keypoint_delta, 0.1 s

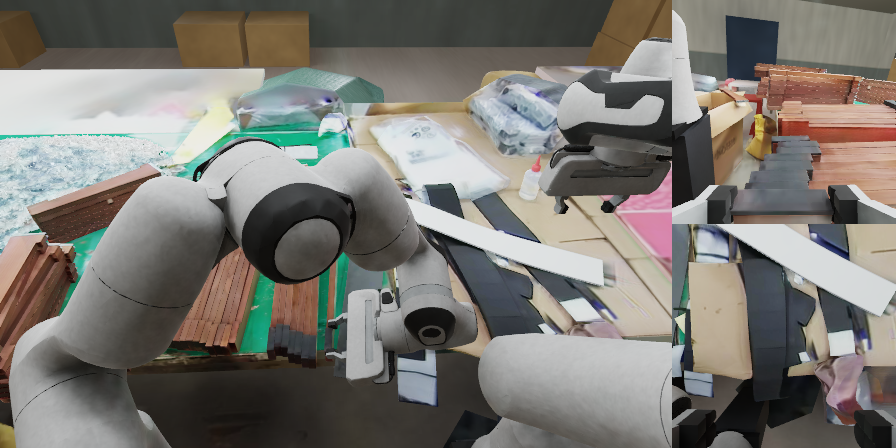R 464 434 565, -1 100 -3, 100 2 7, 78. L 3 712 465, -95 31 7, 4 -8 100, 52. Camera 800, 1 65 76, 100 -1 0

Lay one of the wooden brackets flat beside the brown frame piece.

R500500500 L485408558528563484535560505
